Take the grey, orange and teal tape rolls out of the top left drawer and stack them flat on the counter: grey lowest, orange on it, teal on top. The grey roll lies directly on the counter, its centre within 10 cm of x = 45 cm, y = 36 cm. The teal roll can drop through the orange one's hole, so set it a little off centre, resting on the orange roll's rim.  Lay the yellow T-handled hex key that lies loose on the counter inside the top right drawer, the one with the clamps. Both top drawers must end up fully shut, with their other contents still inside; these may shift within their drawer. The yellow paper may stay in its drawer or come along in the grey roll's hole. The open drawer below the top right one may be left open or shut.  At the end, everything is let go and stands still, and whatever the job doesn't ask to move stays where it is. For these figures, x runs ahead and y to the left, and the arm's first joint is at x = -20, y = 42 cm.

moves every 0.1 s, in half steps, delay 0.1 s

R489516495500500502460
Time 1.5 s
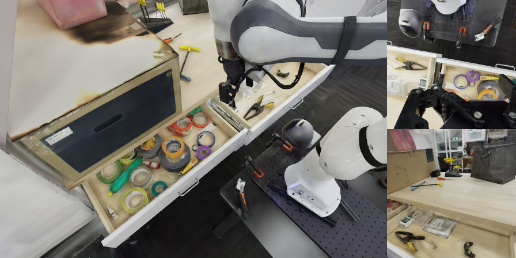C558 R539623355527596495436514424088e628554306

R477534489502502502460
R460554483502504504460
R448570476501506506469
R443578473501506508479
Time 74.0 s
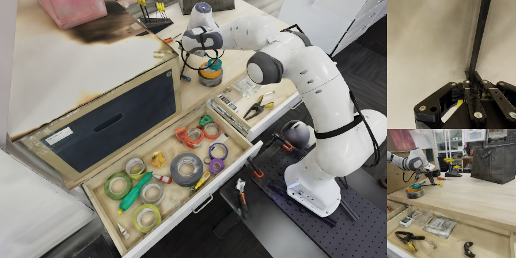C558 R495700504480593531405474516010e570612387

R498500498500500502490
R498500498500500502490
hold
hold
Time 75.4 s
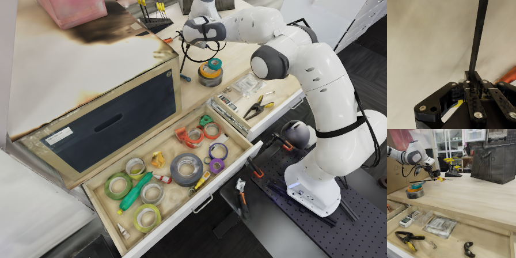C558 R496686506477592533405471515010e573605386

R587412462493512491490
R599436459493516491490
R613462459493522489490
R622476458493528489490
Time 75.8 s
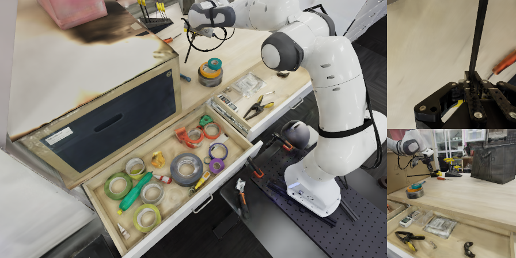C558 R504672504479593532406473519010e577593382

R624482458493530489490
R622484458495532489490
R622484458495532489490
R618482457497532490490
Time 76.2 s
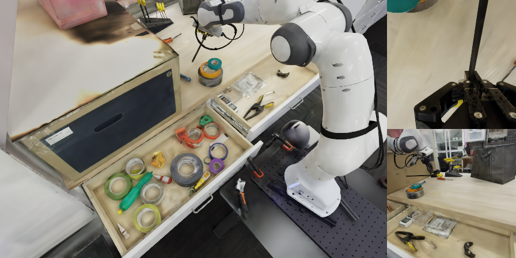C558 R519672501487595530408477531010e581585379

R617482459499534490490
R617482459499534490490
R615482461499532490490
R615480461499532492490
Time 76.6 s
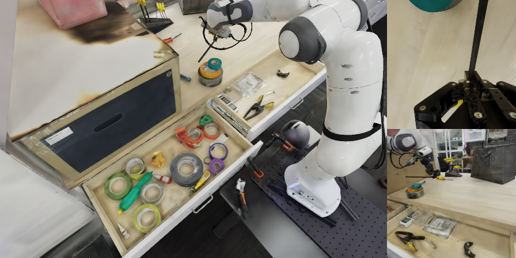C558 R534672498495596529412483544010e584579375

R615480461499532492490
R613480461499532492490
R613482459499532492490
R613482459499532492490
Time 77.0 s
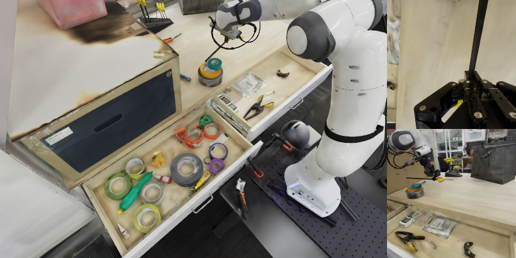C558 R549672496503596527418487555010e587574372

R613484459499532494490
R613488459499528494490
R613490459499526494490
R609494460499524494490
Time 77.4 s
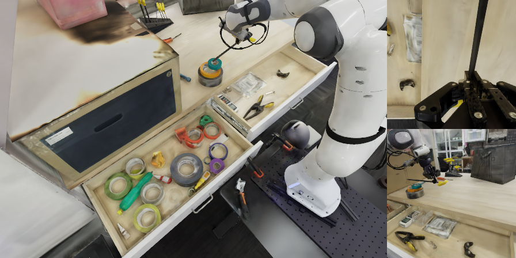C558 R563673493509596525425490565010e590571369

R609498462500522496490
R607502466500518498490
R606504470502516498490
R606510472504512498490
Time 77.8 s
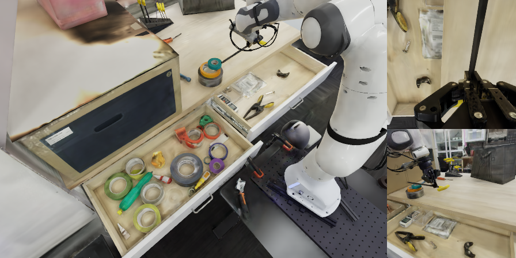C558 R577675489514597522430494571010e593569368

R606514474504508500490
R602516473504506500490
R602516473
R602516473
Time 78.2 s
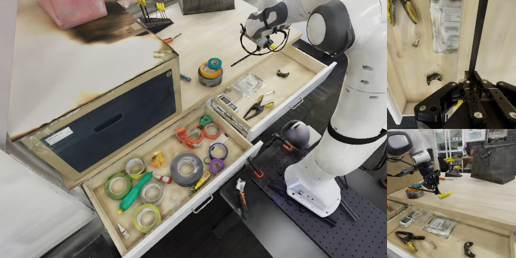C558 R592680488515596522433494574010e597567368

R597514475
R595516475
R595518475
R592520474
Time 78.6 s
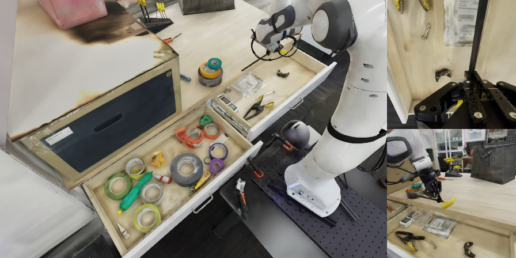C558 R606686486517596522433495574010e600567369

R585530478
R579540481
R562558485
R547574491
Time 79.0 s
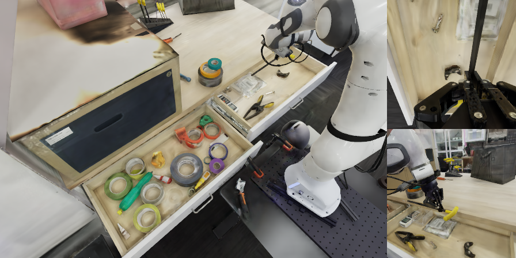C558 R618691483516596522433494574010e603568371

R537582496
R526590499
R522592503
R518592504
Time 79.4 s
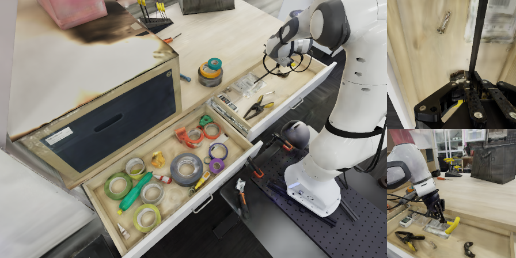C558 R622705482515597521433494574010e603573377

R515568508
R515564512
R514558516
R514556518
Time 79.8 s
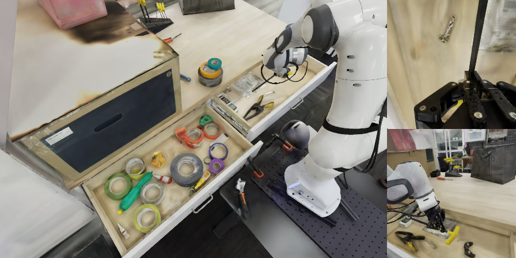C558 R623718480515597521433494574010e603579383

R514552518
R514538518
R514530518
R512522517
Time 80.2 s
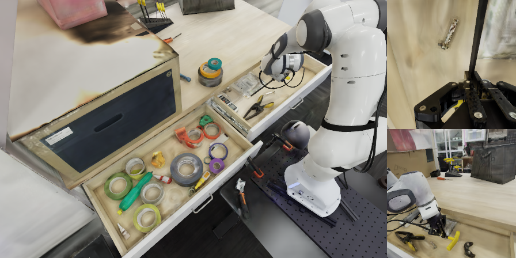C558 R623727480515597521433494574010e603585388

R512516516
R512512516
R512510516
R512508516
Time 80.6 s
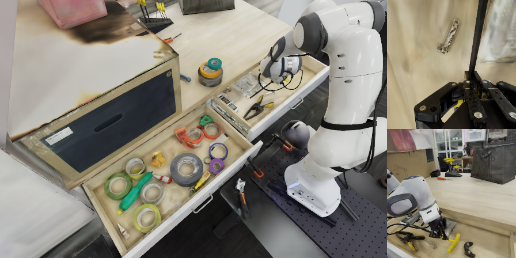C558 R623731481515597521433494574010e603587390

R512508516
R513508514
R513504514
R513498514
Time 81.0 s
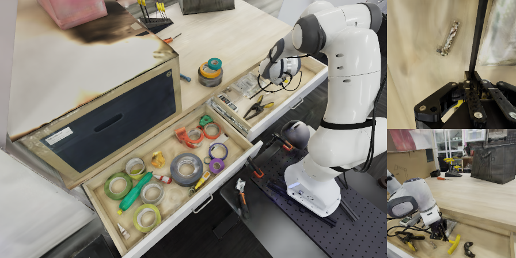C558 R623733481515597521433494574010e603589391

R513494514
R513492514
R513490514
R511492511
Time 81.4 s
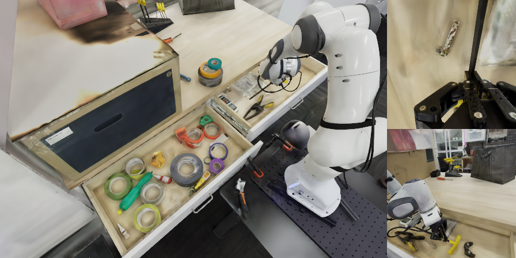C558 R624734481515596522433494574010e603590391

R507494507
R504498502
hold
hold
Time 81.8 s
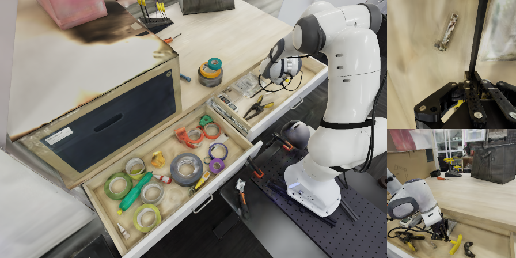C558 R625733483515596523434492574010e603590392

hold
R500508500
R500516500
R500524502
R500528504
R497522506
R497514506
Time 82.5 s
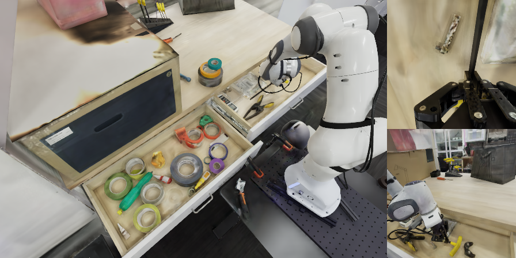C558 R625735482515596523434493574010e603591392

R498510504
R498508502
R498508500
R498508500
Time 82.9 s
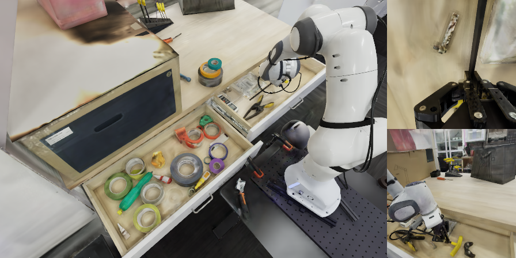C558 R625736483515596524434492574010e603592393

R498506498498500502518
R498506498498500500518
R498504498498500500518
R500502498498500500509
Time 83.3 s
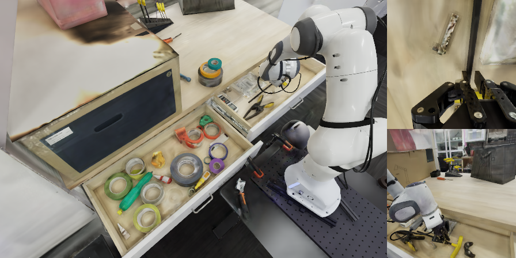C558 R625737483515596523434492574023e603593393

hold
R500494500
R500494498
R500496496
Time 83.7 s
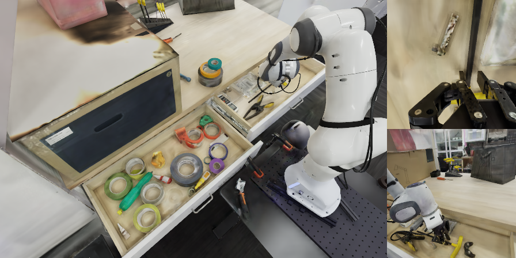C558 R625737483515596523434492574028e603593394

R500496496
R500496496
R500496498
R500478498
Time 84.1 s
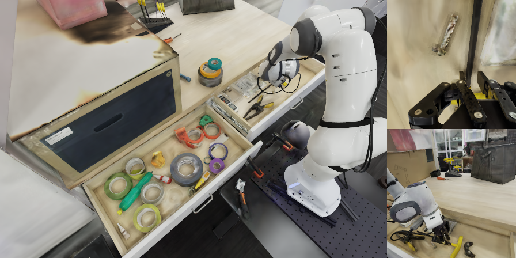C558 R625737483515596523434493574028e603593393

R502460496
R508440485498488500500
R515424472496476498500
R524414452494466497500
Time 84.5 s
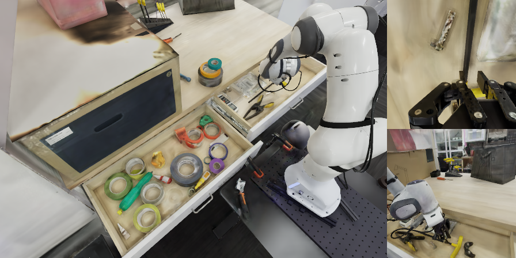C558 R625733484514596523432493573028e604591392

R529408439492460499500
R528406429492456499500
R527404427492454499500
R525410418492452499500
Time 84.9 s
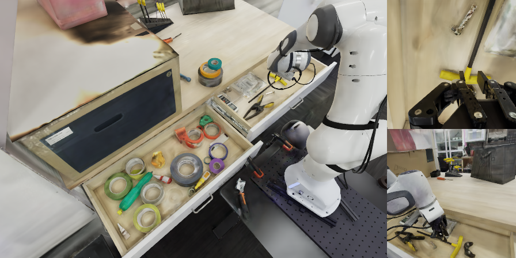C558 R630722480511597523419496559028e610581386

R524416414490450499500
R527428406490448499500
R531436403492448499500
R536450399492448497500
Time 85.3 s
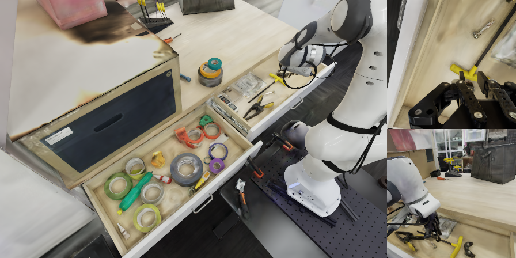C558 R635711471506598520407498538028e619571376

R538462396492448497500
R538474394492450497500
R538482394494452497500
R538488396494454497500
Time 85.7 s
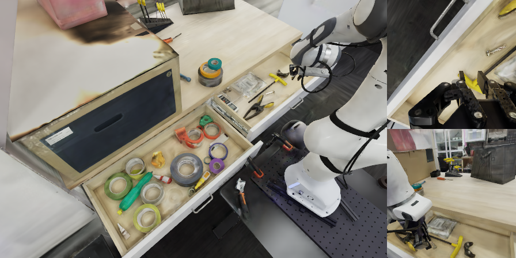C558 R643706459502599517401500512028e625564367

R538490396494454497500
R536492397494454497500
R536492399494454499500
R535504403494452499500
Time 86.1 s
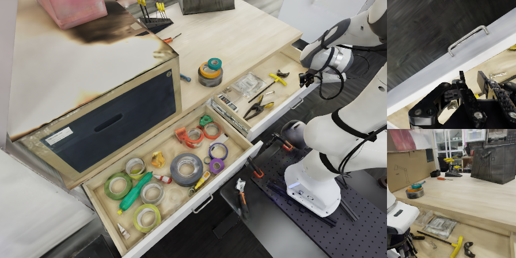C558 R650706446500599513401501488028e628561360

R535516409494450497500
R524542428494454497500
R514564445494456497500
R504584468496462498500
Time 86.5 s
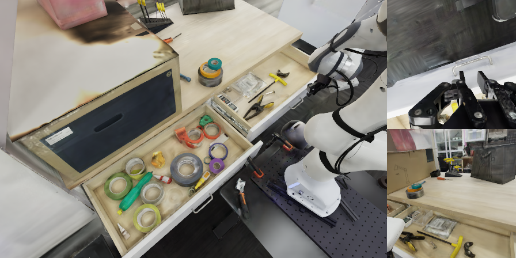C558 R656709433497600508407500464028e630560357

R499600488498466498500
R500610500500468496500
R501614508500470496500
R504614515500470496500
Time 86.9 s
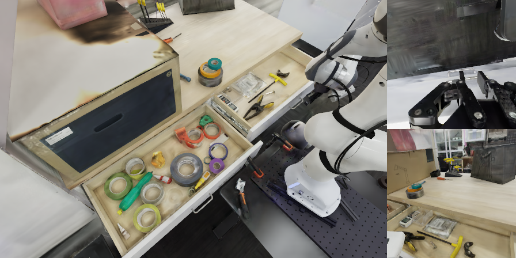C558 R656721429496600504414499449028e634565364

R506604519500472496500
R499580530502480496500
R494558538502486496500
R475534558504492496500
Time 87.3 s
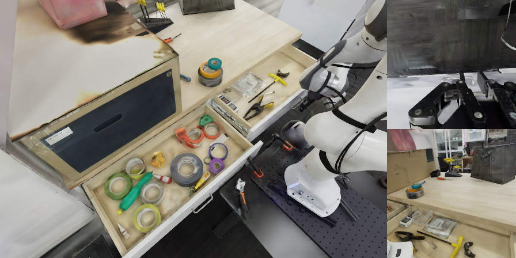C558 R654734429495600502421497439028e639573374

R459520574506494497500
R455512573506496497500
R447510578506500499500
R435508589508500501500
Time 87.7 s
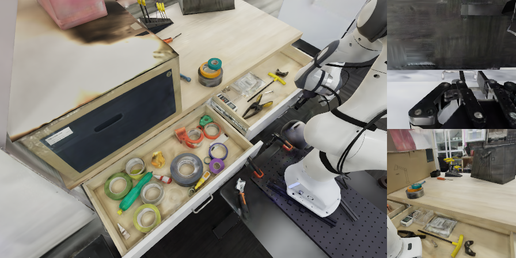C558 R650737436495600502423498436028e638576378

R428508598508502501500
R438508587508502501500
R435508589508502501500
R435508591508504503500
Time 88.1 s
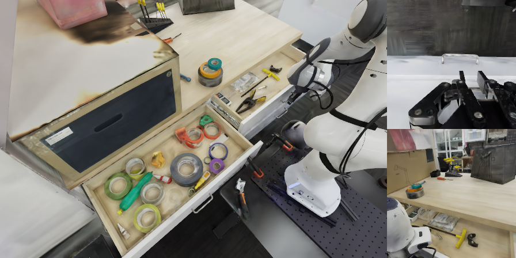C558 R642737446494600504424499435028e634579382

R433508593508504503500
R442508582506504503500
R440508586506504503500
R435508589508504503500
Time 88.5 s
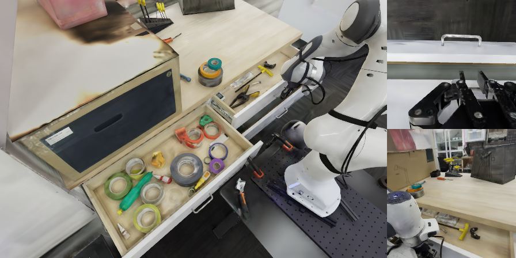C558 R634737455493600506424499435028e631582385

R431508595508504503500
R438508584508504503500
R435508589508504503500
R433508591508506503500
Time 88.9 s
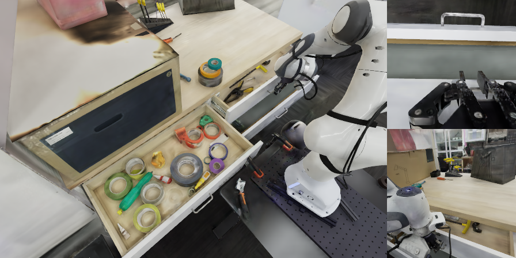C558 R627737465492599507425499434028e628585388

R429508596507506505500
R438508585508506503500
R440508584508504503500
R443508578508504503500
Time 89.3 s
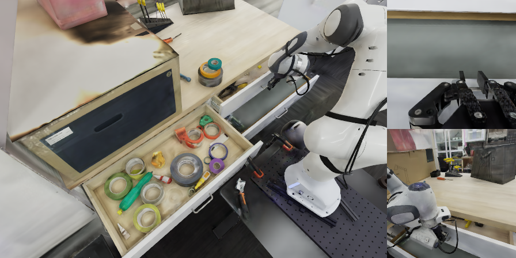C558 R619737474491599509424499435028e625588391

R447508572506504503500
R454508565506504503500
R459508560506506503500
R468508547506506503500
